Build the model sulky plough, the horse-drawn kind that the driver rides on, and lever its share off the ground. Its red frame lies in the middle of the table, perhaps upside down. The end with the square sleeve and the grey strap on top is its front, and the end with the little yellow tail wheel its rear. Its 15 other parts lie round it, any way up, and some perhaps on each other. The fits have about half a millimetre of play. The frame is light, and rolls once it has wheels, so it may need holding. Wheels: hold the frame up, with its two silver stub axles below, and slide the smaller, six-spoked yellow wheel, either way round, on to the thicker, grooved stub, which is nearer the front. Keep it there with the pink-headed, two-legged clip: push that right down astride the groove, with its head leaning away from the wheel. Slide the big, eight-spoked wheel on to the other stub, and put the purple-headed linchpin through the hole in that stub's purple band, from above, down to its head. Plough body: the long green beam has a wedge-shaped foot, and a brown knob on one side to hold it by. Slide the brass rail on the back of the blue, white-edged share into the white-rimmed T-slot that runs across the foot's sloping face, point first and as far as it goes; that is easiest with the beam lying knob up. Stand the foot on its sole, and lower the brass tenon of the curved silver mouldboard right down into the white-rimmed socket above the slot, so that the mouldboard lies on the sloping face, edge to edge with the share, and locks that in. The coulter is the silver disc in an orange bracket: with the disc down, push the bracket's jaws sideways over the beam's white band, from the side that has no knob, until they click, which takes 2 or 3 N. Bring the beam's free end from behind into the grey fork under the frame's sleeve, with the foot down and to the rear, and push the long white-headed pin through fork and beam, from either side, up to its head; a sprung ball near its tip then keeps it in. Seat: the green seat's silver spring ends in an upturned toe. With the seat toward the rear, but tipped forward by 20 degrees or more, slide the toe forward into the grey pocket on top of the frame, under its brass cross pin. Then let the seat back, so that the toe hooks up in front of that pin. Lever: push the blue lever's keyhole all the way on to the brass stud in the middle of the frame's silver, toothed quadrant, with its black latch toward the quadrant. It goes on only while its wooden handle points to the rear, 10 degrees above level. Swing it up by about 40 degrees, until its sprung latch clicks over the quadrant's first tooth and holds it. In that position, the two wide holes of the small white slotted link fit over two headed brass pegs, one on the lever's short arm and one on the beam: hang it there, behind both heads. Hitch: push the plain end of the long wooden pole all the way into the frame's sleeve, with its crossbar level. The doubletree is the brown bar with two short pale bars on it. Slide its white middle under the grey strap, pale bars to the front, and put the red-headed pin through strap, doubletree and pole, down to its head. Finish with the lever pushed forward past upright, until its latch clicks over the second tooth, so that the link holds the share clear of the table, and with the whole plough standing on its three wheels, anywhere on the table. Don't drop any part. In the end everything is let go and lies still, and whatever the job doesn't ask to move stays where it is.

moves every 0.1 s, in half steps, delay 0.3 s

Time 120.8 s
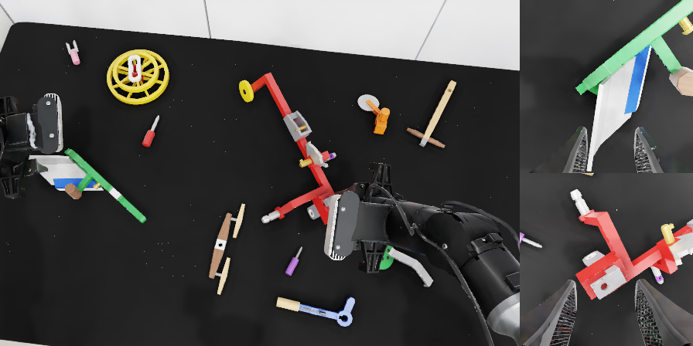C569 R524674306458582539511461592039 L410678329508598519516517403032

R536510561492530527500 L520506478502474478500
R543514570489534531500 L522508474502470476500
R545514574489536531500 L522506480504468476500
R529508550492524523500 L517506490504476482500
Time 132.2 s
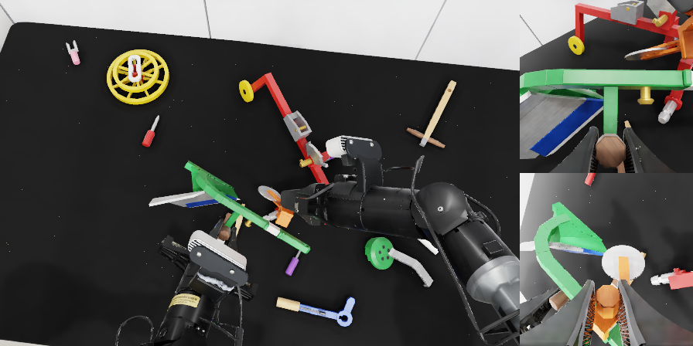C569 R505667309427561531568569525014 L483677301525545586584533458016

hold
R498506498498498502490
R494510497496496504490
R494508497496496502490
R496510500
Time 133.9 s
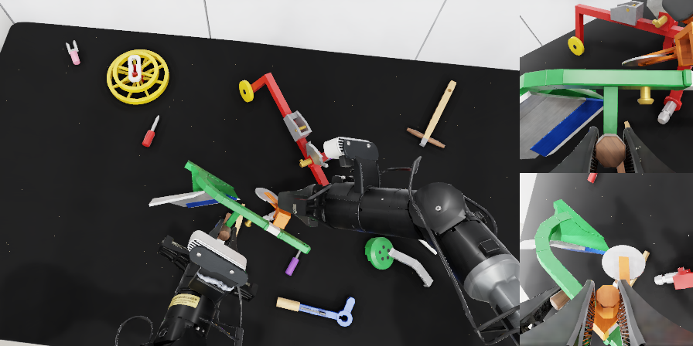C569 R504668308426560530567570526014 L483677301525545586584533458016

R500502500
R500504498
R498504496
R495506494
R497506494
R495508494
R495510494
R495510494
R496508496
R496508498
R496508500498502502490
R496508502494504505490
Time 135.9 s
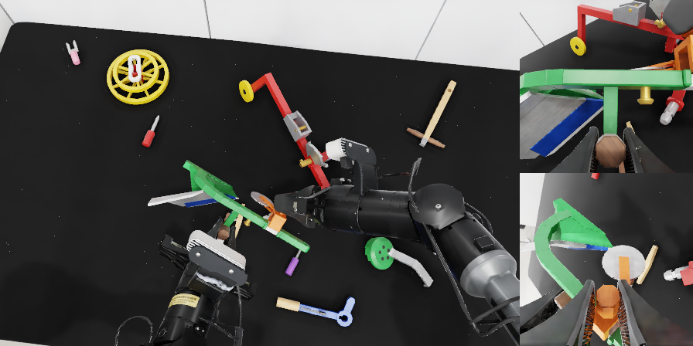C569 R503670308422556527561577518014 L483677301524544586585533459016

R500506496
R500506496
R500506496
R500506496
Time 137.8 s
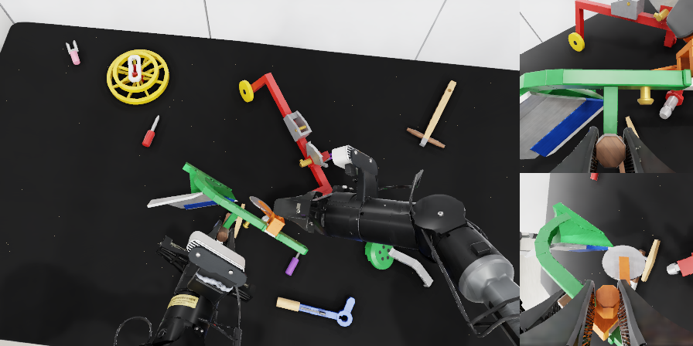C569 R502673306420553528557581510014 L482678301524546585584534458016

R498496498 L500496502
R498496498 L502496502
R498496498 L502496502
R498496498 L500496502
R498498498
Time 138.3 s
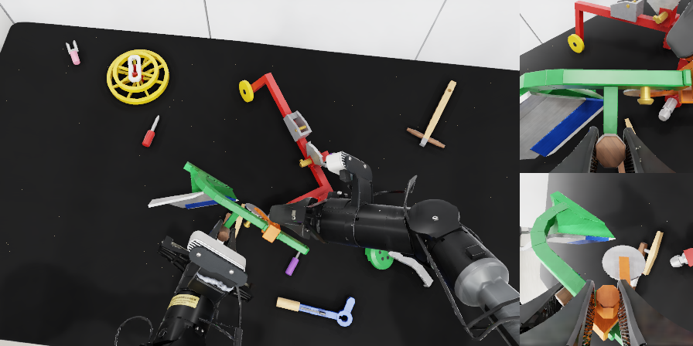C569 R501673305419553527557581511014 L483677301525546586584534458016

hold
hold
hold
R498498498500498500514
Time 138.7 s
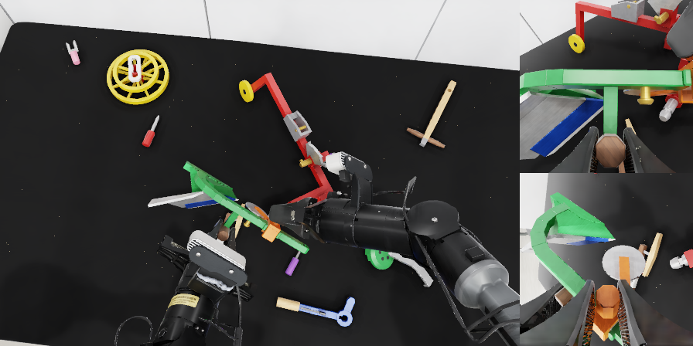C569 R501673305420553528558581511014 L482677301524546586584534458016

R498500498500498500510
R500500498500498500507
R504500502 L492508499
R504498502 L490512499
R504500502 L490510499
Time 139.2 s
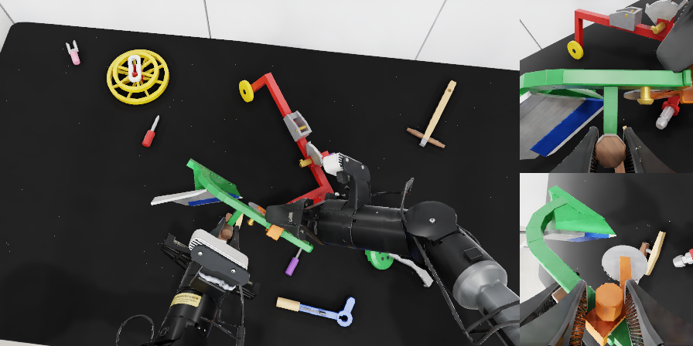C569 R500673304420553527558581512025 L484676301526544586585533458016

L492510499
L492510499
R514492497 L492508499
R524484494 L494508499
R541472488 L496506500
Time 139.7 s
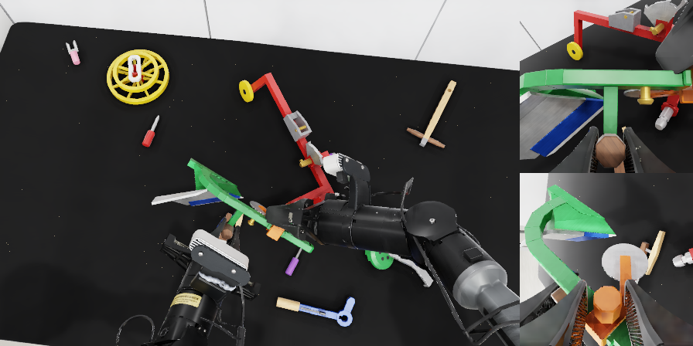C569 R500673304420553527558581512024 L484676301526544586584533458016

R552462481
R539472486
R519484490
R506494495
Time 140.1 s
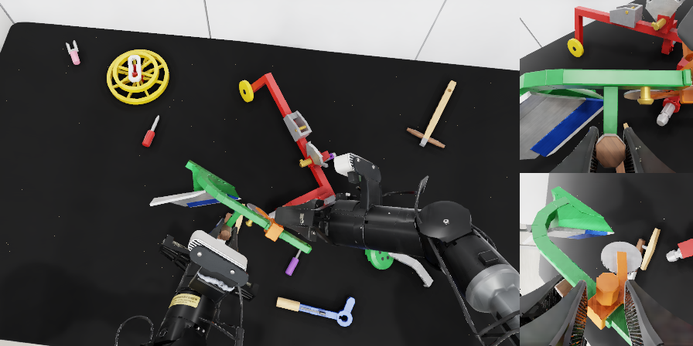C569 R503671303420553527558581512024 L483676301526545586584533458016

R502496498
R502496500
R502496500
hold
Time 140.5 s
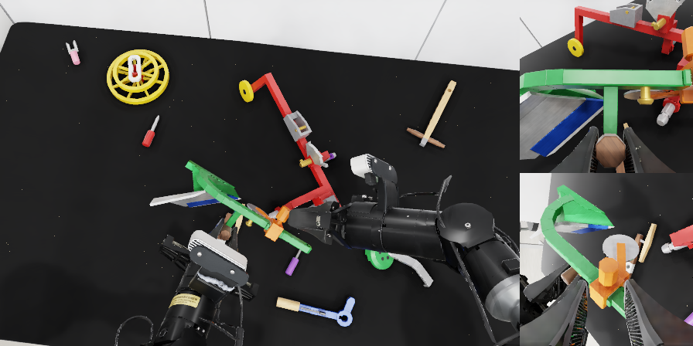C569 R508668301420553526558581513024 L483676301526545586584533458016

hold
hold
hold
R528488495 L492496523495504492490
R553476487 L486494543491506485490
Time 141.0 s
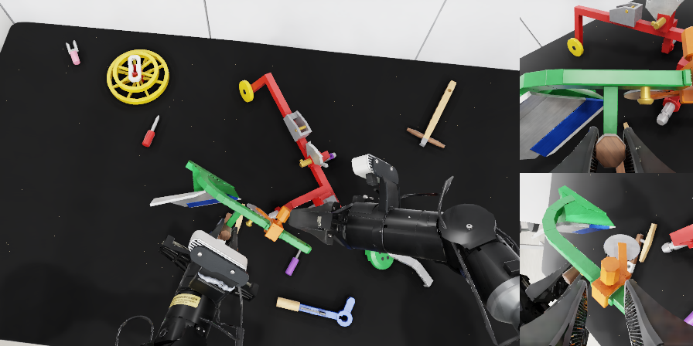C569 R508668301420553527558581512024 L483677301525545586584533458016

R570466479 L483490558486510479490
R548478481 L495490537488510483490
R523490488 L487488533487512485490
R506500495 L471488537485514485490
L471488533485514485490
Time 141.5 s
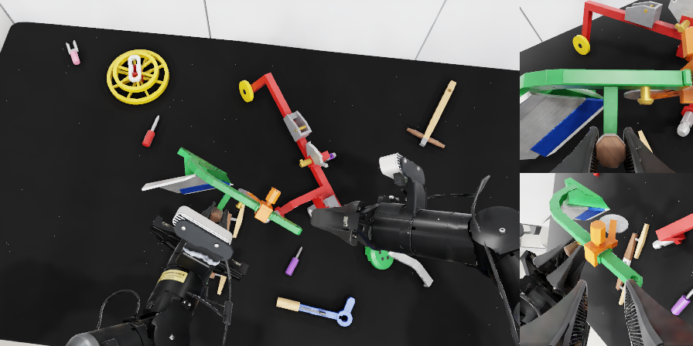C569 R517663300420552528557581512024 L479677309528547584586525457016

L458492524483512490490
L447496515481512494490
L449498509482512496490
L440502500482508498490
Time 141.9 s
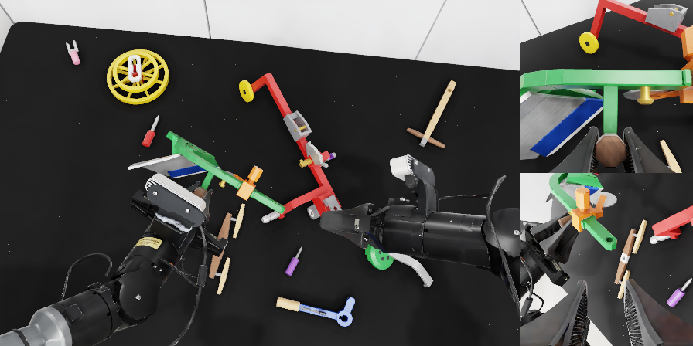C569 R518663299419553527557581512024 L473676316534552578587515452016

L433504492480506500490
L426508487478504502490
L426510479476502504490
L427512473476502506490
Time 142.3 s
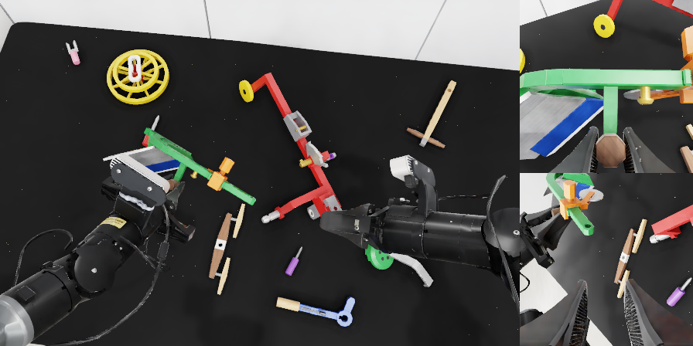C569 R518663299419553527557581512024 L462677318537559572586509449016

L427514467474498506490
L453508472482500504490
L455508468480498502490
L448510463478496504490
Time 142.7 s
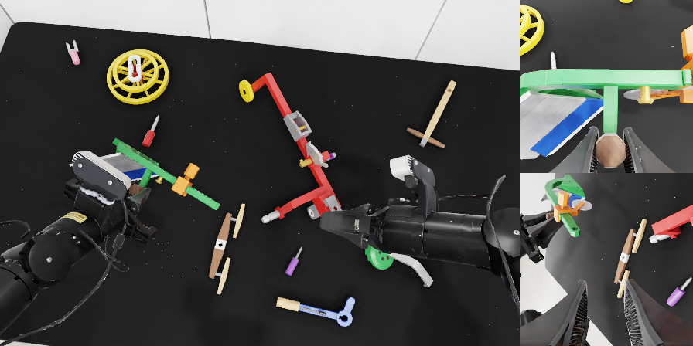C569 R518663299419553527557581512024 L448679316534569564586505449016

L442512459476494504490
L457508468482494504490
L467506469484494501490
L471502469486496501490
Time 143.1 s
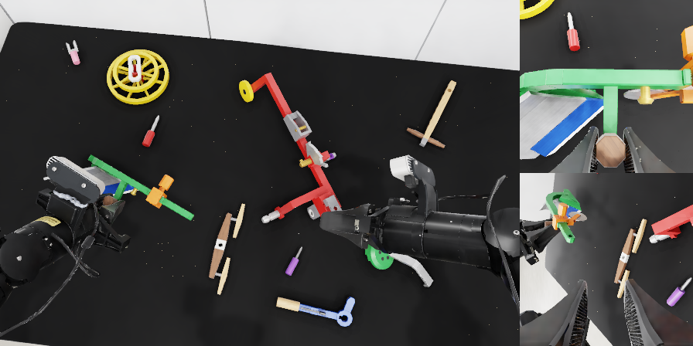C569 R518663299419553527557581512024 L438682312529577557587503451016

L473502468486496499490
L477504472488496499490
L484502475490496499490
L490502479492498499490
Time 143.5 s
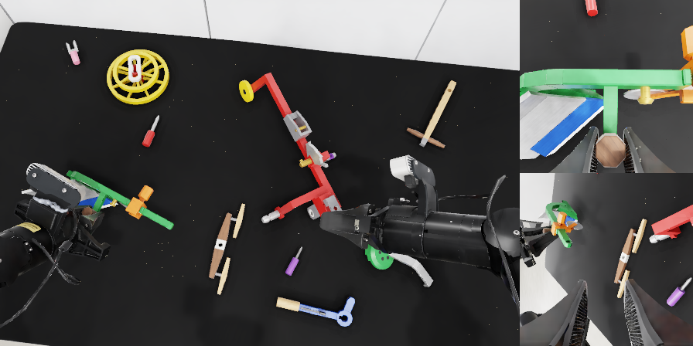C569 R518663299419553527557581512024 L431683307525582552589502454016

L492500481492498499490
L492500483492498499490
L492500483492498499490
L492498483492498499490
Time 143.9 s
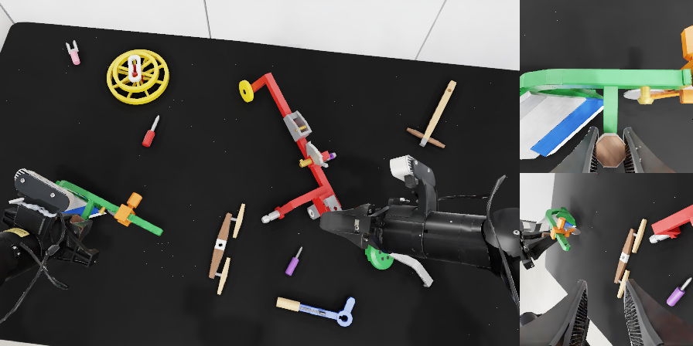C569 R518663299419553527557581512024 L427684305522584549590502456016

L499496486494498497490
L503496490
L505494493
L508494495
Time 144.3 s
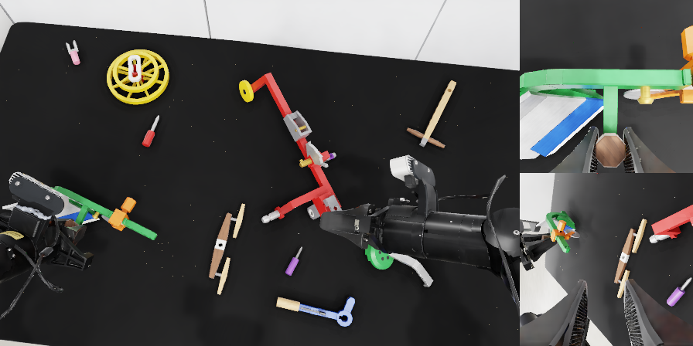C569 R518663299419553527557581512024 L424685303520586546590502457016

L508494495
L507494493
L508494495
L506494499
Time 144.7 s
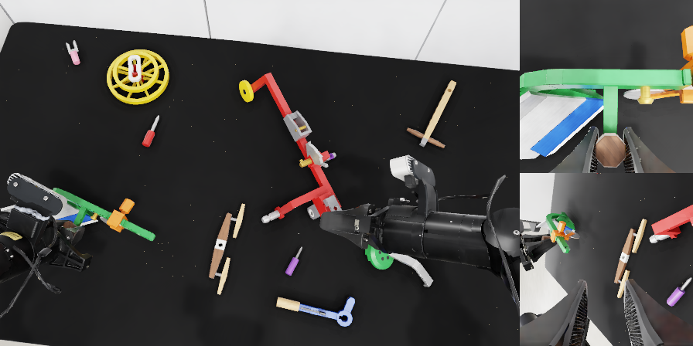C569 R518663299419553527557581512024 L424685302520587545591501458016

L504496502
L502496504
L500496504
L500496504
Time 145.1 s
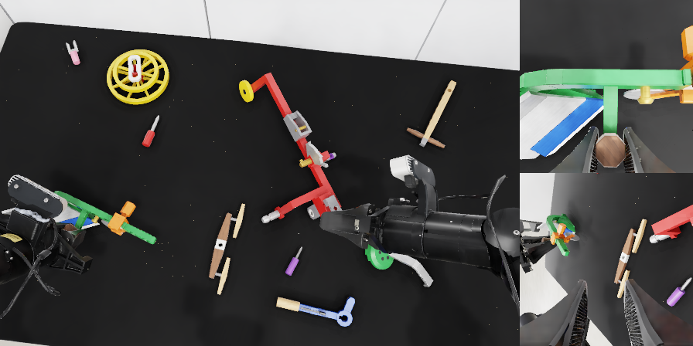C569 R518663299419553527557581512024 L424685301521587544590500457016

hold
hold
hold
hold
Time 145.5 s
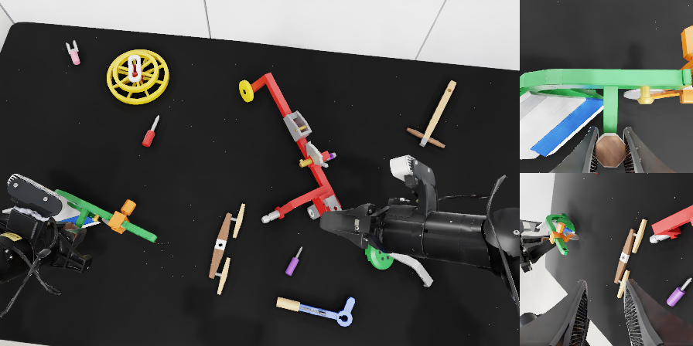C569 R518663299419553527557581512024 L425685302522587545591499458016

L500508500
L500512500
L500518500
L498522500502500502490
L498526500
L496526498
L496520498
